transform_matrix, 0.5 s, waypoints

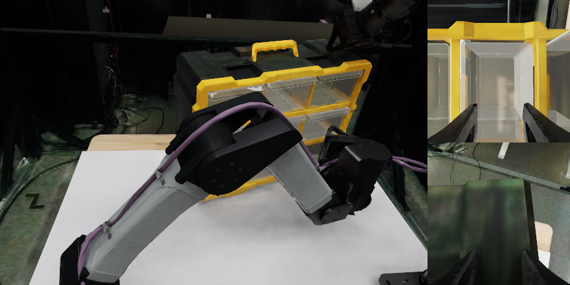R 409 -201 326, 64 18 -74, 26 -97 0, 36. L 288 -183 161, 98 -19 -2, -2 -1 -100, 36. Camera -229 145 554, 78 -10 -61, -8 -100 5
right matrix: 0.719 0.259 0.645 0.409 0.190 -0.966 0.175 -0.201 0.668 -0.003 -0.744 0.326; gripper: 0.036
left matrix: -0.188 -0.019 0.982 0.288 -0.982 -0.014 -0.188 -0.183 0.018 -1.000 -0.016 0.161; gripper: 0.036

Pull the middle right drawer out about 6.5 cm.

right matrix: 0.760 0.250 0.600 0.409 0.192 -0.968 0.159 -0.203 0.621 -0.005 -0.784 0.308
left matrix: -0.230 0.003 0.973 0.304 -0.973 0.001 -0.230 -0.185 -0.002 -1.000 0.002 0.183
